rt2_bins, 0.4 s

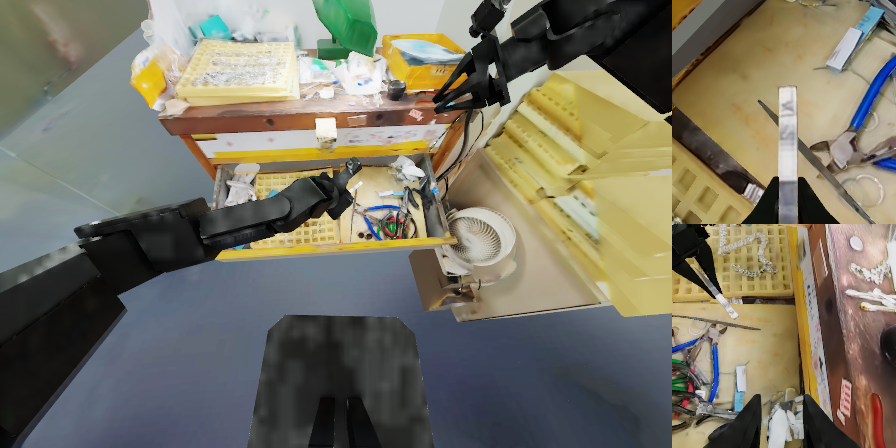R 610 -173 318, 20 67 -71, 96 1 28, 22. L 557 2 106, 61 -47 -64, -73 -65 -22, 9. Base. Camera 219 21 505, 52 1 -85, 2 -100 0

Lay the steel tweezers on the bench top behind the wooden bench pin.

0 128 128 128 128 128 128 198 129 129 130 128 127 128 248 128 128 128
